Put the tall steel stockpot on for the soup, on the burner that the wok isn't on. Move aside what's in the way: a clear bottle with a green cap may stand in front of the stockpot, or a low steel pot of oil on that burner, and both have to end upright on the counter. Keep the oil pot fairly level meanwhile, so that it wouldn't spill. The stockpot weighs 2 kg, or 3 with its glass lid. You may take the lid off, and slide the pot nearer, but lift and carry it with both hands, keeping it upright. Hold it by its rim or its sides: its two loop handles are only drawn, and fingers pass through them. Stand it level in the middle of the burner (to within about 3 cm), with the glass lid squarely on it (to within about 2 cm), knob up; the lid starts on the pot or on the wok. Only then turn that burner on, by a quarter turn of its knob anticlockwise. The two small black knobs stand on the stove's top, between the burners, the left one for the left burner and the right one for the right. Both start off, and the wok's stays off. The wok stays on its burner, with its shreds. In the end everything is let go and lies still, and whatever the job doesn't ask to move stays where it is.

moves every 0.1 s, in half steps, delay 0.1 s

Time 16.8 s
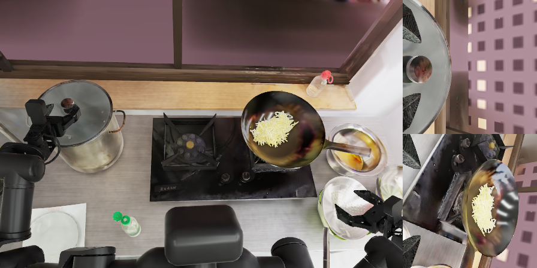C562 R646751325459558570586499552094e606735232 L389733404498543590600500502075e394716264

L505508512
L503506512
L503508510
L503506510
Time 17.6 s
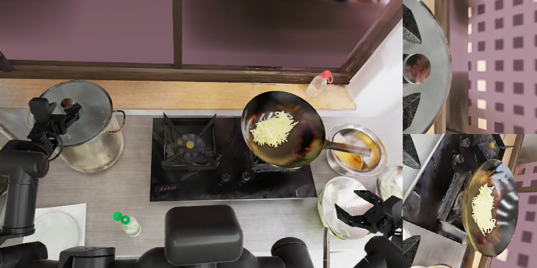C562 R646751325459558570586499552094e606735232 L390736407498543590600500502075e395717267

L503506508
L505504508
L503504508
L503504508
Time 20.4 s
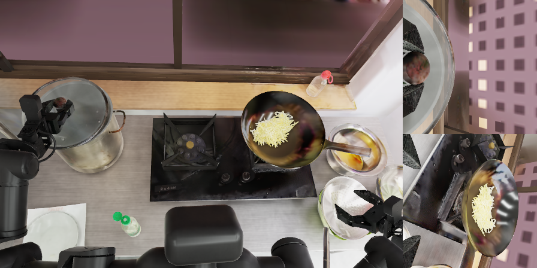C562 R646751325459558570586499552094e606735232 L389727402499544590600500502046e392714265

L498480504
L498478506
L496480506
L496486504
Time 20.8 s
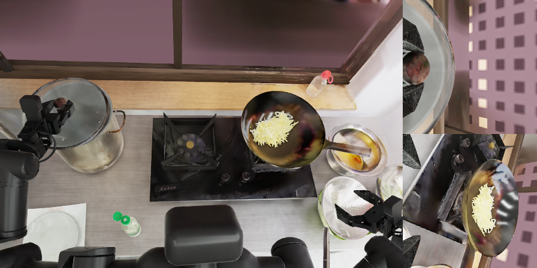C562 R646751325459558570586499552094e606735232 L389726402499543590600500501046e392714265

L498494500
hold
hold
hold
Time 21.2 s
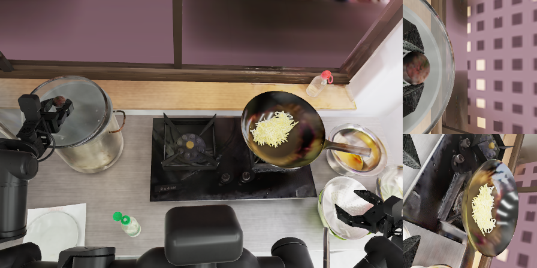C562 R646751325459558570586499552094e606735232 L389725403499542591600500502046e392714265

hold
L504502498e502506498
L510502493506504496490e509518489
L513504481509508489490e518534473
L509508463513510485490e525548454
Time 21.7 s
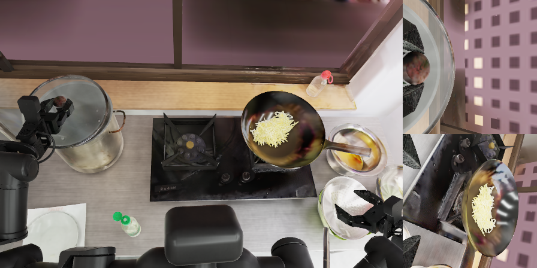C562 R646751325459558570586499552094e606735232 L391724401503539592600497498046e394717261

L494510444517508487490e533554433
L474514418517506491490e540556413
L454522389514504497490e547550396
L436524362510500503490e554540382
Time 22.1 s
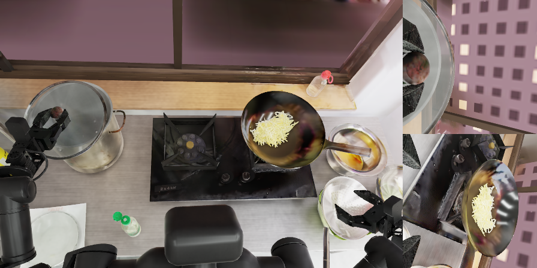C562 R646751325459558570586499552094e606735232 L387725386512526596599492490046e402727245

L426528339505496510490e557524372
L425530323497494516490e559508367
L431530321489496521490e557490374
L441524328486496523490e554478388
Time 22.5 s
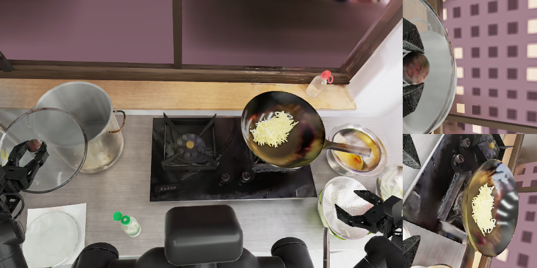C562 R646751325459558570586499552094e606735232 L373729352508527596600503491046e413730222

L457518349484496523490e549474404
L473514382483498517490e537474429
L485510429489498509490e521482458
L494506470494498504490e509492481
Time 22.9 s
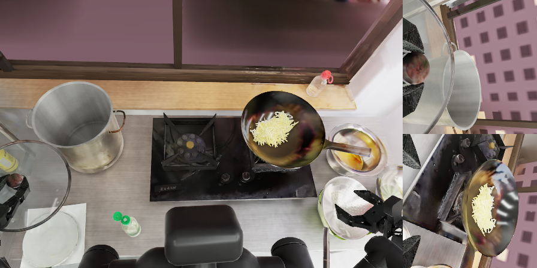C562 R646751325459558570586499552094e606735232 L366732328502537593598515492046e420726208

L501504492
L502504498
L500506498
L500506498
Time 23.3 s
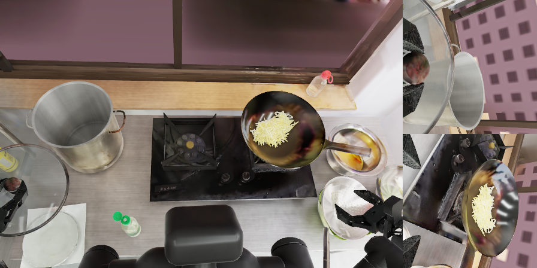C562 R646751325459558570586499552094e606735232 L366732327502538593598516492046e421725206

L500506498
L500504498
L500504498
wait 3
L498512500502500498490e502500500
L492540501502496496490e510500493
L488578495501492492490e517500487
L489616487499488488490e525498480
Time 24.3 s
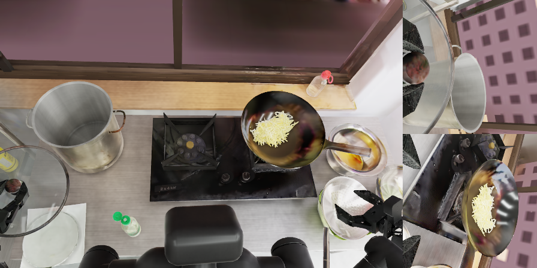C562 R646751325459558570586499552094e606735232 L364739327500536593599514495046e423725204

L492646473499482486490e530496476
L499666454497478486490e536494471
L509676433495476484490e538492471
L522672416495476486490e538490471
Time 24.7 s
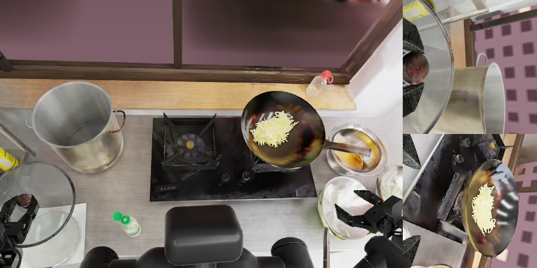C562 R646751325459558570586499552094e606735232 L362766321489537592599507509046e428724200

L529656406493476488490e536488473
L533632405493478490490e532488476
L532596421493482492490e525490482
L524556450496490496490e515494489
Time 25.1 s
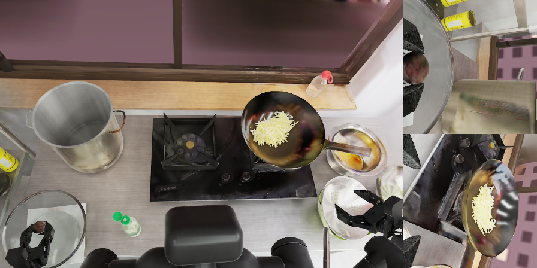C562 R646751325459558570586499552094e606735232 L366795303476541588596501526046e435723195

L513518483e506498496
hold
L502496504
L502496504
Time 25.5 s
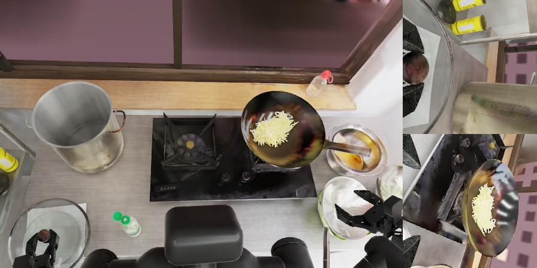C562 R646751325459558570586499552094e606735232 L368800298473543586596500529046e437722194

L502496504
hold
hold
L500502502
L500506502
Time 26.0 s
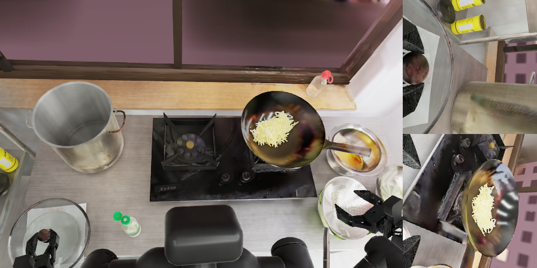C562 R646751325459558570586499552094e606735232 L368799298474543587596500529046e436721194

L500510500e472488500
L498510500e464484499
L500510498
L502512496
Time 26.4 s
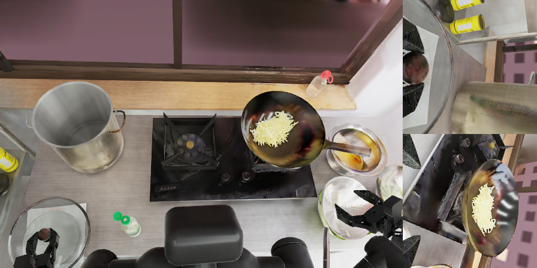C562 R646751325459558570586499552094e606735232 L368801299474542587596500529046e432720194

L500510498
L498508500e476490504
L498508500e470488504
L502512498
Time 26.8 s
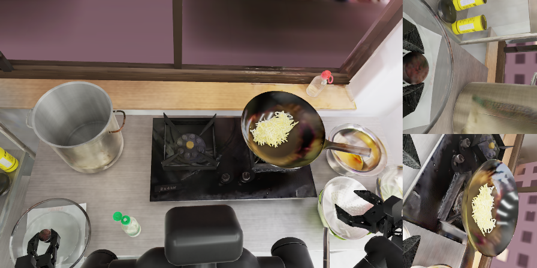C562 R646751325459558570586499552094e606735232 L368802299474542587596500529046e431720195

L502516496
L498510498
L498506500
L500508500e482494503
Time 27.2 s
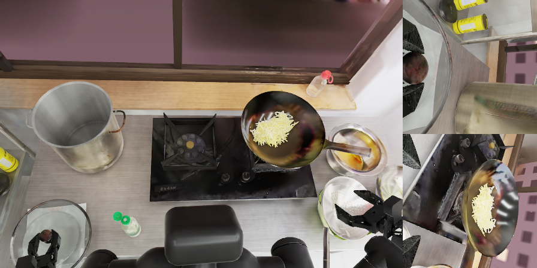C562 R646751325459558570586499552094e606735232 L368804299474542587596500529046e429720196

L500512498e480494505
L502514496
L502514494
L500510498
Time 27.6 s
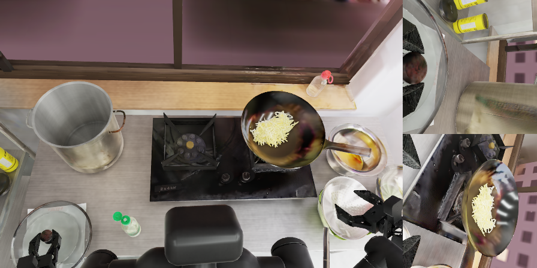C562 R646751325459558570586499552094e606735232 L368805299474542587596500529046e427720197

L500514498
L502518496
L502516494
L503520492e488498505
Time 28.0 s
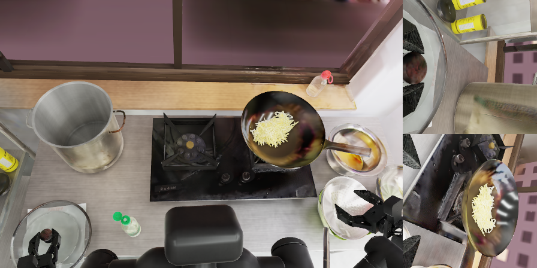C562 R646751325459558570586499552094e606735232 L368805300473541587596501529046e427721197

L503524492e488498505
L505528490
L505528488494500496490
L500500500500500500490
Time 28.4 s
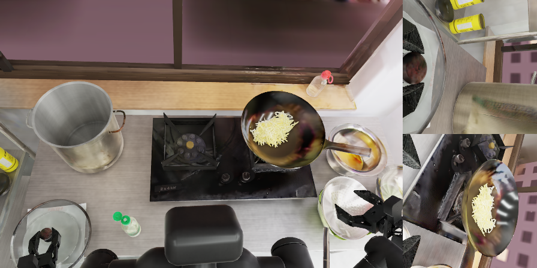C562 R646751325459558570586499552094e606735232 L367805301473539588596501529046e425721198

L500500500
L502504498
L500504498
L500504498
L502504498500500500529
L500504498500500500529
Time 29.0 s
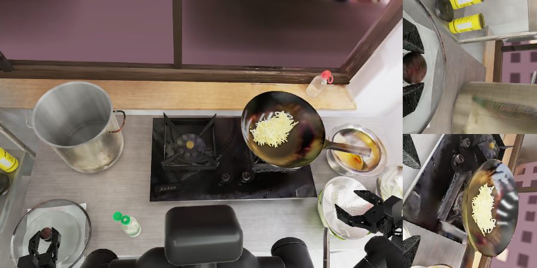C562 R646751325459558570586499552094e606735232 L367805301473539588596501529047e425721198

L500506496498500498527
L499510492496500498513
L502504496
hold
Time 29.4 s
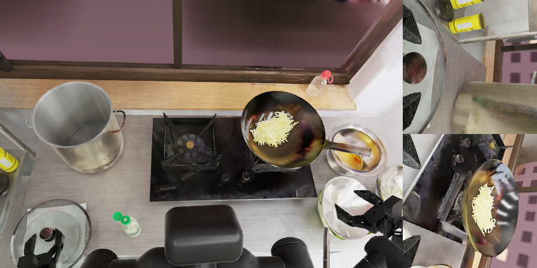C562 R646751325459558570586499552094e606735232 L367805301474539588596501528074e425720198

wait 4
L500458502
L498416504
L494398525
L495408542498502500500
